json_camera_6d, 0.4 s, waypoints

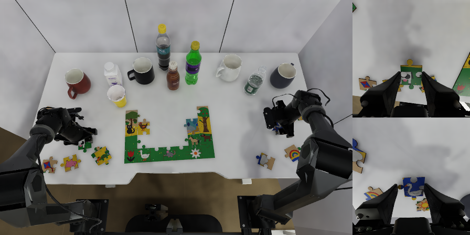R 405 31 874, 2 38 93, -11 -92 38, 63. L -358 90 839, 0 41 91, 99 -16 7, 49. Camera 850, 0 -40 -92
{"right": {"position": [0.405, 0.031, 0.874], "rotation": [-0.994, 0.104, -0.025, -0.105, -0.920, 0.378], "gripper": 0.063}, "left": {"position": [-0.358, 0.090, 0.839], "rotation": [-0.169, -0.899, 0.405, 0.986, -0.156, 0.066], "gripper": 0.049}}

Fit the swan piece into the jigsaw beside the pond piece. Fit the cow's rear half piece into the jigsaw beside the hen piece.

{"right": {"position": [0.405, 0.031, 0.874], "rotation": [-0.995, 0.101, -0.024, -0.103, -0.920, 0.378], "gripper": 0.057}, "left": {"position": [-0.191, 0.081, 0.839], "rotation": [-0.112, -0.912, 0.394, 0.994, -0.104, 0.042], "gripper": 0.043}}
